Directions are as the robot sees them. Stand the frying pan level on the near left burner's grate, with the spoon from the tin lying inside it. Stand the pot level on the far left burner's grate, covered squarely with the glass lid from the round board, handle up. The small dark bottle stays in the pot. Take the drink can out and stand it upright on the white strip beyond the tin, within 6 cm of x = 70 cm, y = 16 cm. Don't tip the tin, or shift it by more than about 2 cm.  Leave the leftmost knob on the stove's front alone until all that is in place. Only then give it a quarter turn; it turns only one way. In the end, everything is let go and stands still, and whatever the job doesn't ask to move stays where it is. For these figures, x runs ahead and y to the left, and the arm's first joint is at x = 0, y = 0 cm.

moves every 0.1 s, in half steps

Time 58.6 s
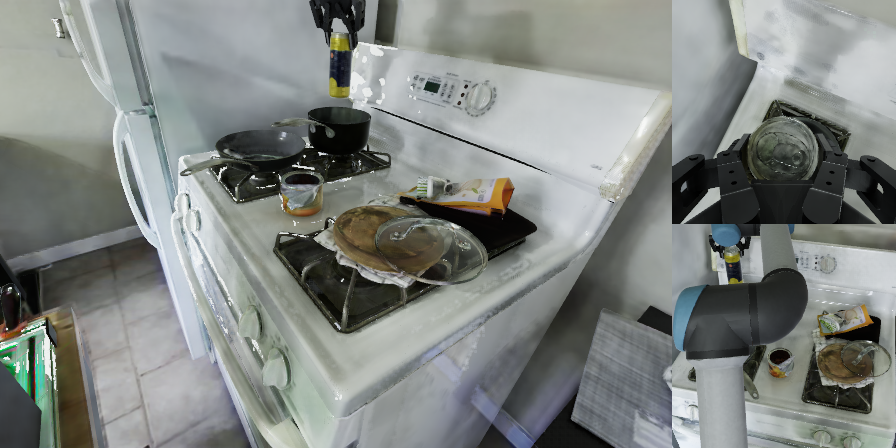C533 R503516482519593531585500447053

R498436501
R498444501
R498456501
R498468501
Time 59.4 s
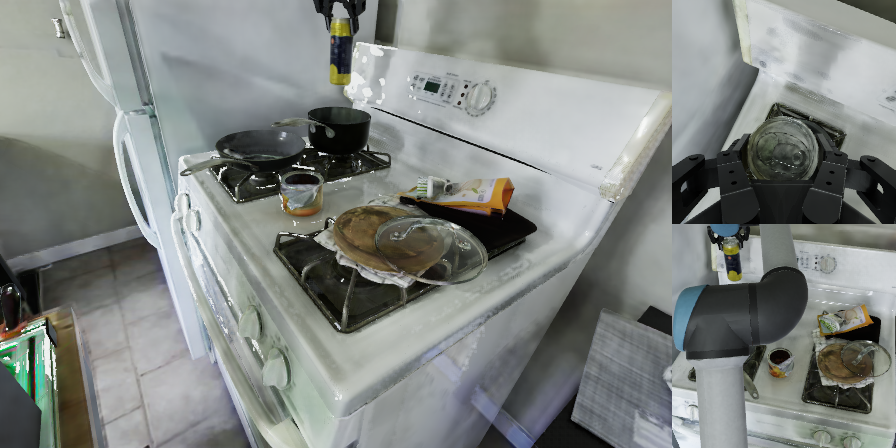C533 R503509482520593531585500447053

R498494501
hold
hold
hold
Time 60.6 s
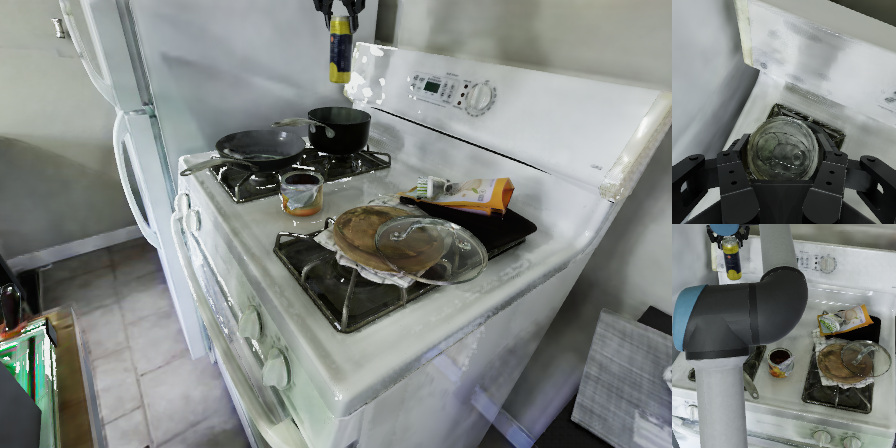C533 R503508481520593531584500446053

R543522441500510500490
R567534402500516500490
R584548364500522500490
R591562326500526500490
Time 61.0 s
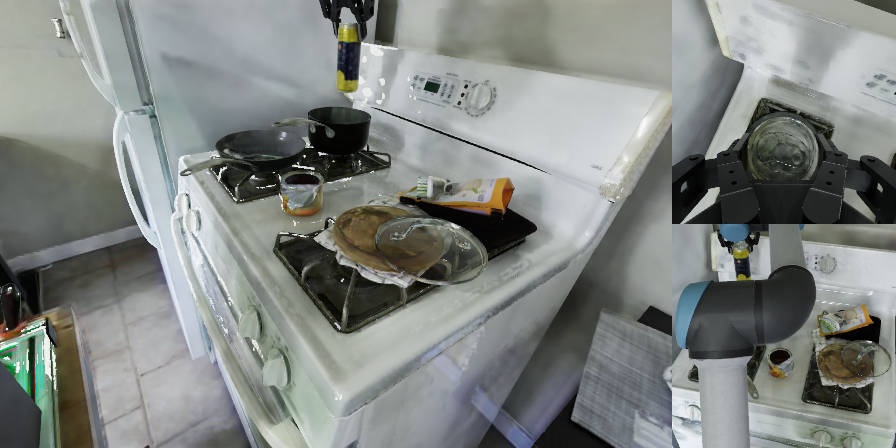C533 R509512472522593530581500442053

R590574295500530500490
R580582273502532499490
R564586263502532499490
R544586267502532499490
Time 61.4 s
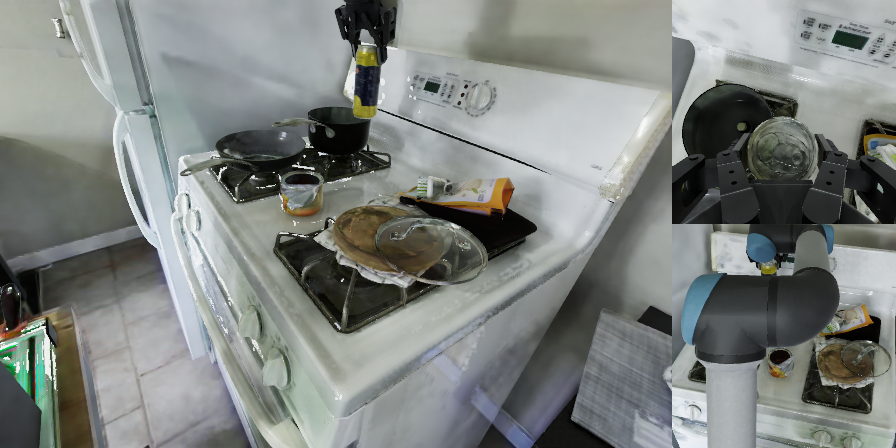C533 R519522447525593527573500432053

R527582285500528500490
R511570317500524500490
R504554361500518500490
R501534408500512500490
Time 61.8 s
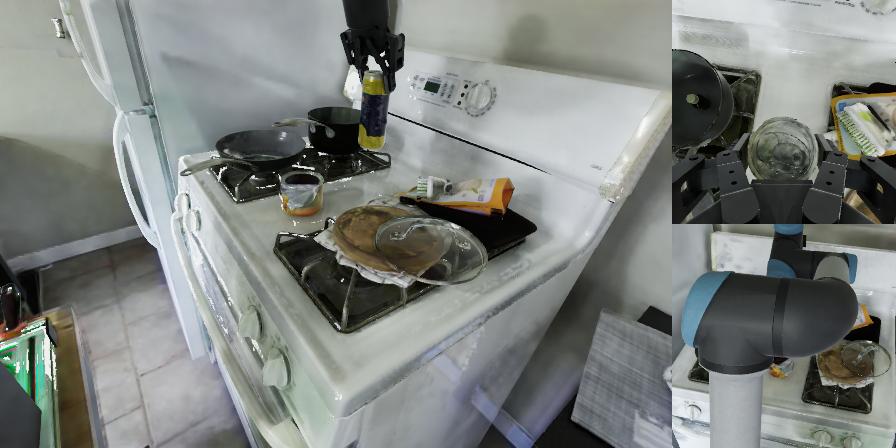C533 R521531424528593525566500425053

R500520446500508500490
R501508470
R504504484
R503500491
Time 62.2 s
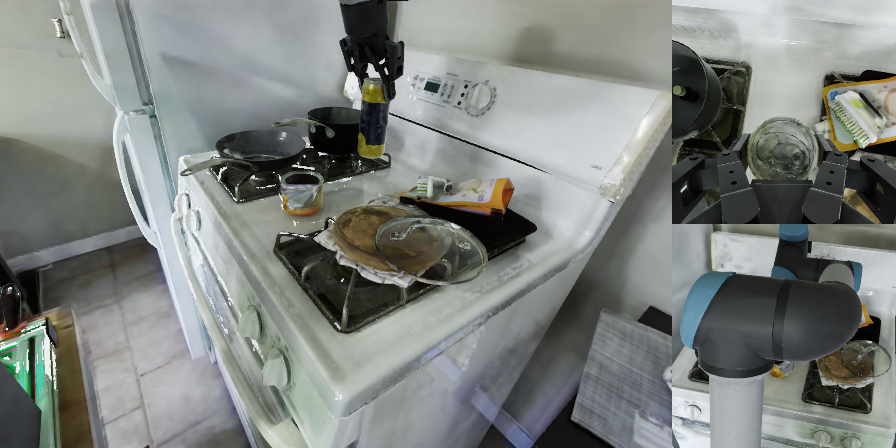C533 R520532419528593524564500424053

R505500494
R505498496
R503498497
hold
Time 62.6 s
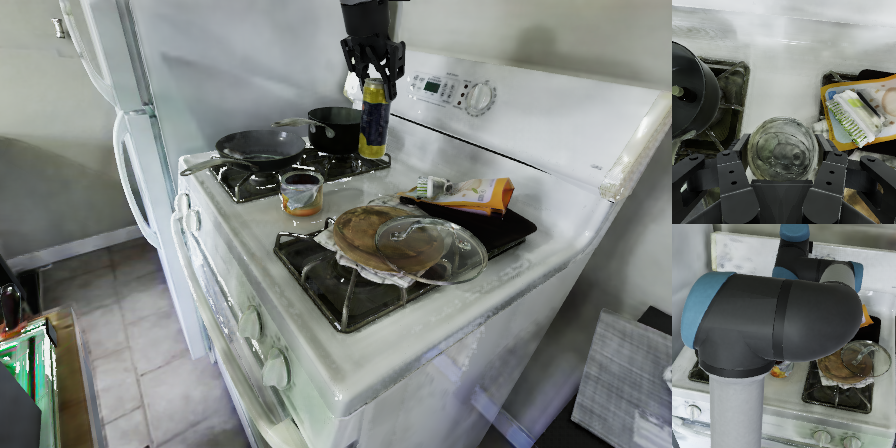C533 R521532419528593524564500423053

hold
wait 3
R499512502
R499524502
R499536502
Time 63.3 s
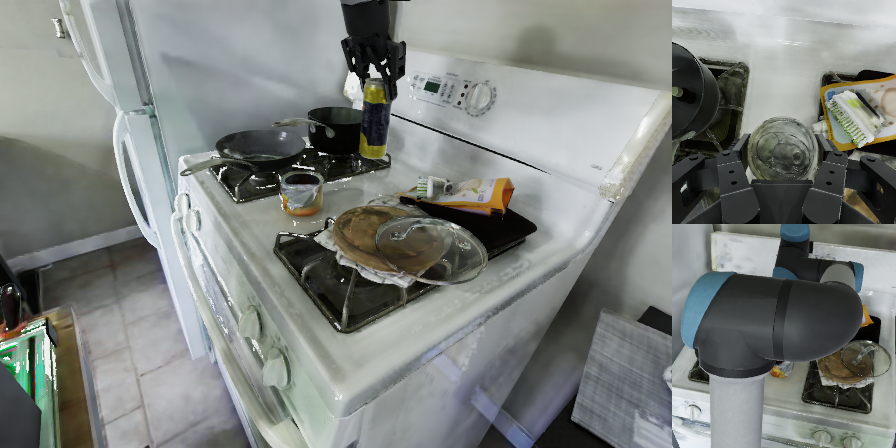C533 R521533419529593524564500423053

R499548502
R498554501
R498558501
R498558501
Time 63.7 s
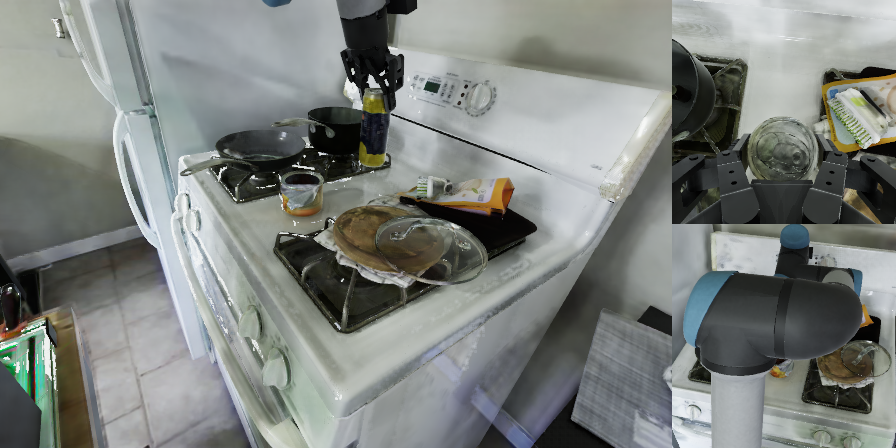C533 R521537419529593524564500423053

R498552501
R498552501
R498554501
R498556501
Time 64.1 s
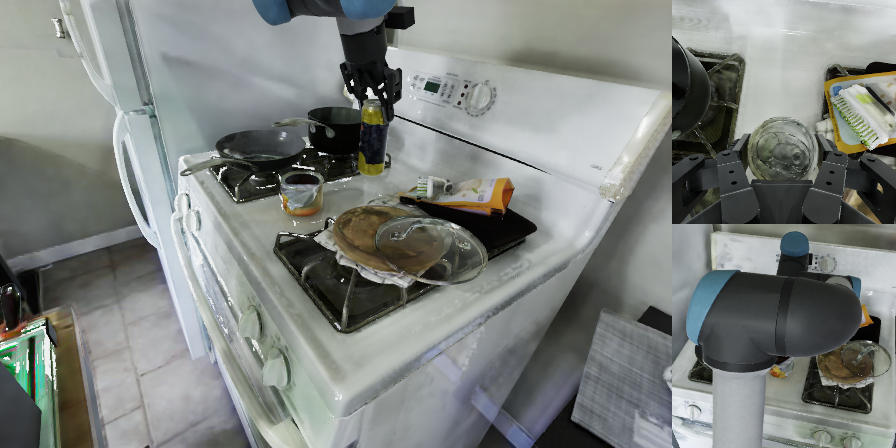C533 R521543419529593524564500423053

R498558501
R498558501
R498560501
R498560501
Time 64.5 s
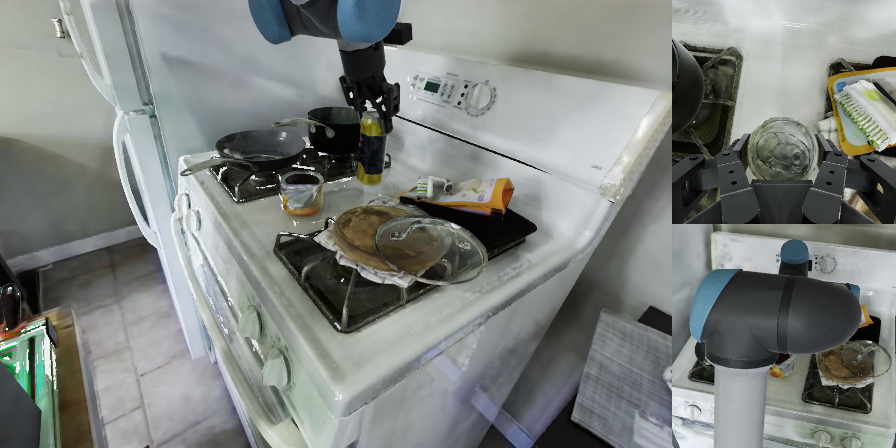C533 R521549419529593524564500423053

R498552501
R498544501
R498536501
R498530501
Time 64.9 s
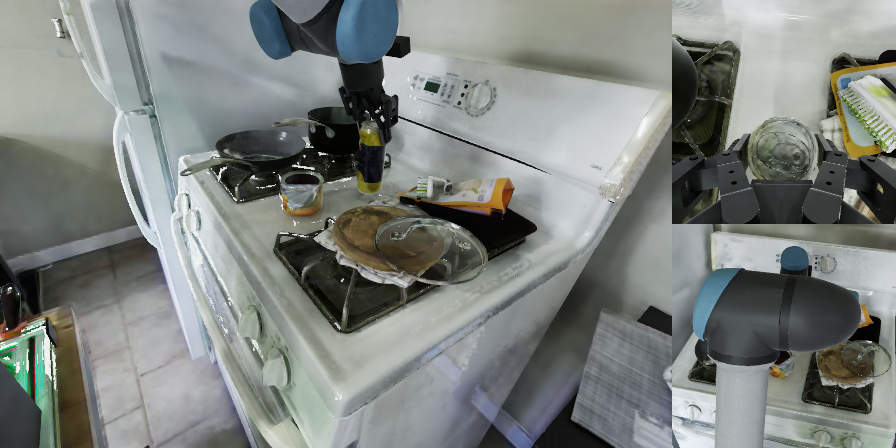C533 R521553419529593524564500423053

R498526501
R498520501
R498516501
R498514501
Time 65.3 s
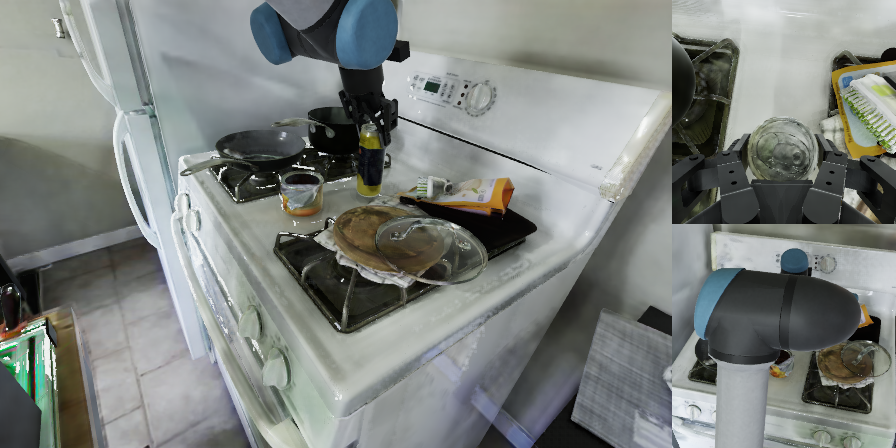C533 R521555419529593524564500423053

R498512501
R498512501500500500531
R498510501500500500531
R498508501500500500531
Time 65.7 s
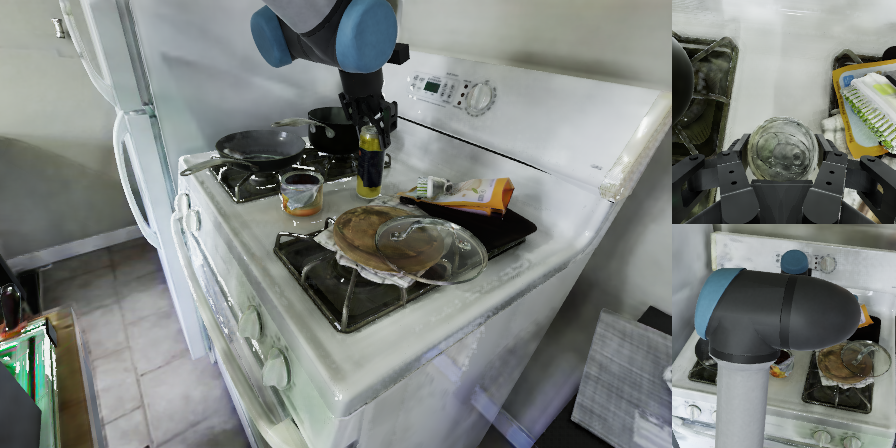C533 R521556419529593524564500423053

R498504501500500500531
R498502501500500500528
R498500501500500500514
hold
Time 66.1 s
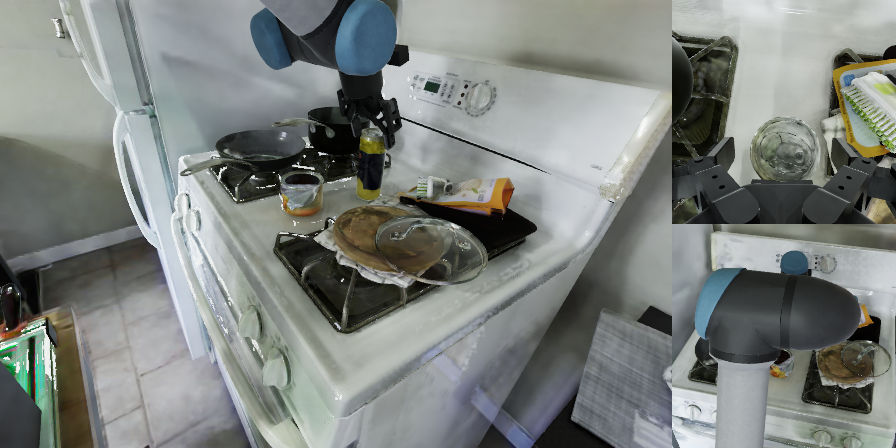C533 R521556419529593524564500423084

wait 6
R500488500
R500476500
R500462500
R502452501
R502448501
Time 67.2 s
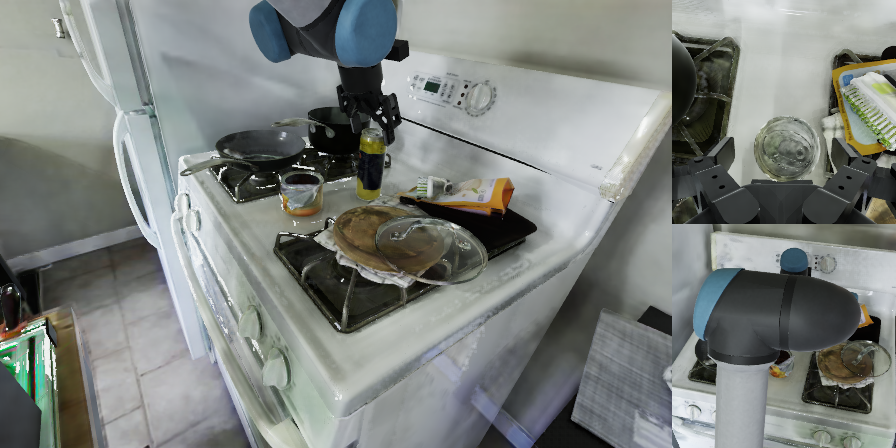C533 R521554419528593524564500423084

R502446501
R502444501
R502442501
R502440501
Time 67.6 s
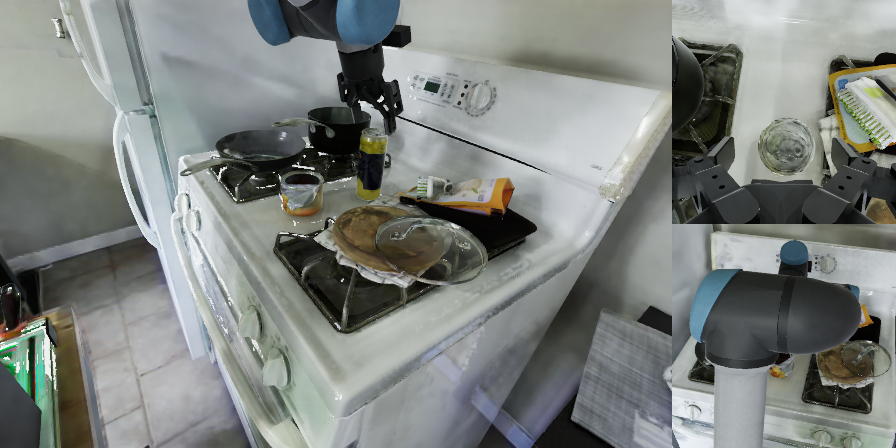C533 R521548419528593524564500423084

R503442503
R503454503
R503466503
R502476501
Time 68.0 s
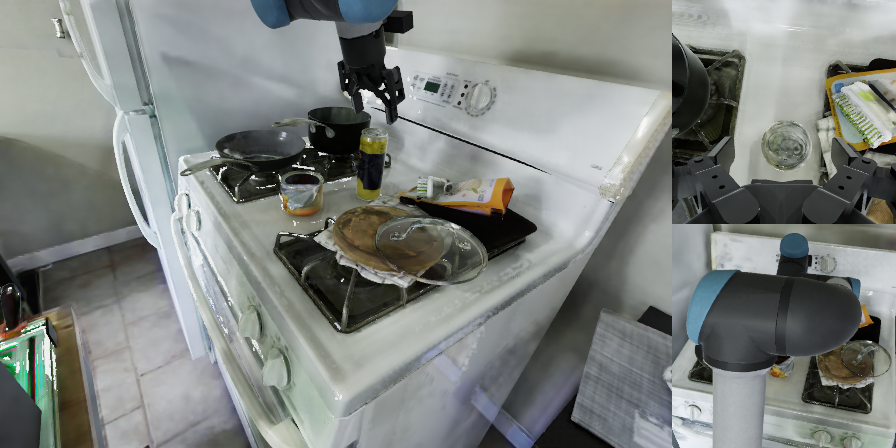C533 R521543419528593524564500423084

R502484501
R502488501
R502494501
hold
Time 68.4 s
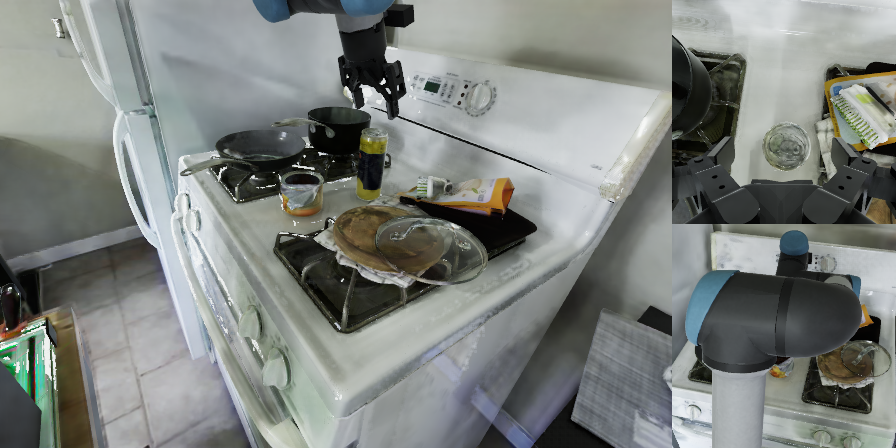C533 R521541419529593524564500423084

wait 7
R499504498
R499504498
R514510469497510505500
R547522394496538514500
R585538290493576525500
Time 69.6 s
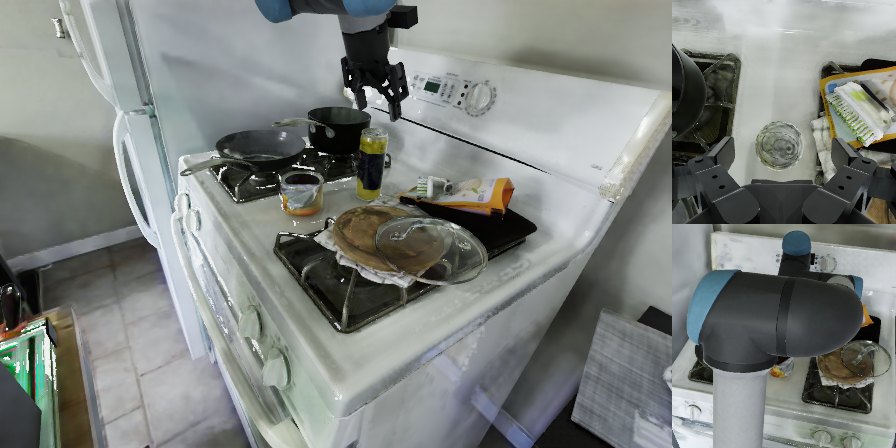C533 R523542415528593522560501420084

R578534303494570523500
R588542227492598530500
R563530287494576523500
R556534236491596526500
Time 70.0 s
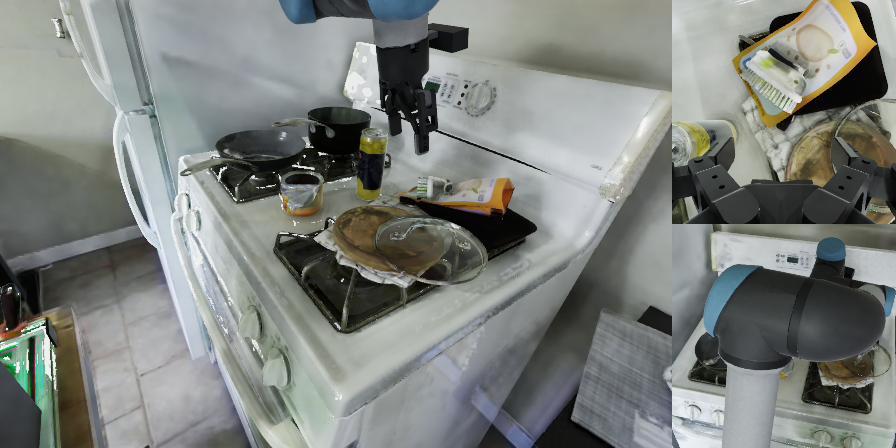C533 R533548387524597510529503404084

R537524299493572519500
R528526274492582521500
R516522305495572518500
R508514353496554514500
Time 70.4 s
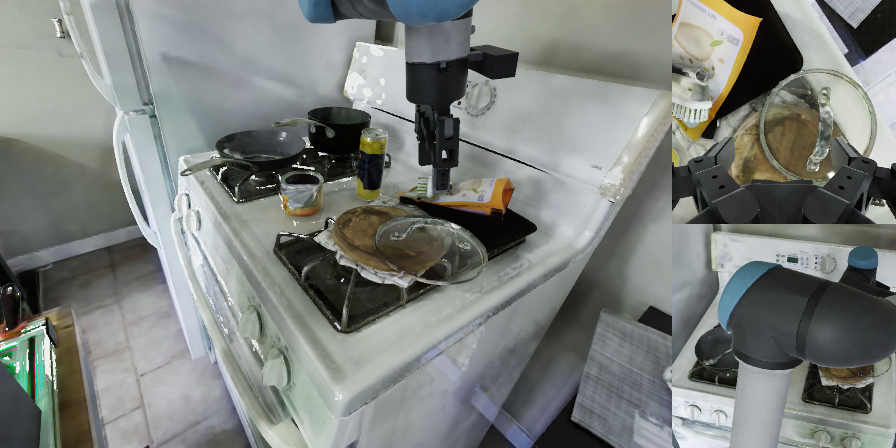C533 R538551361517599501496501400084

R504508403498536509500
R500502446499520504500
R500498473499510502500
R500496485
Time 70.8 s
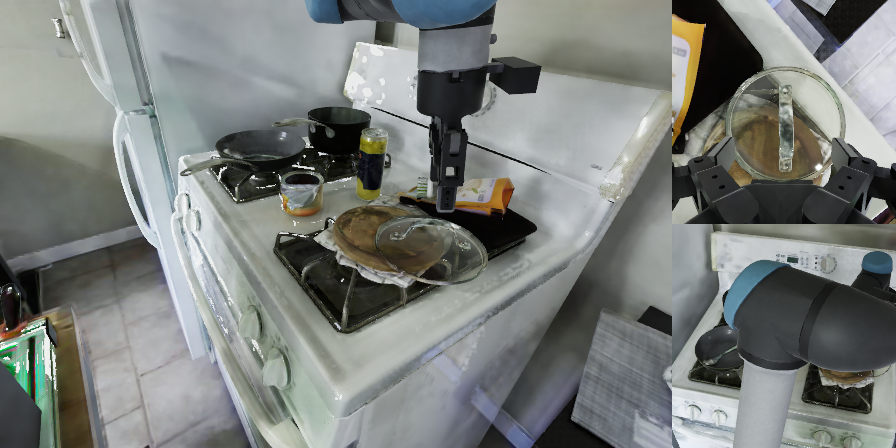C533 R538552353514599498485500401084

R500496492
R499496496
R499496498
hold
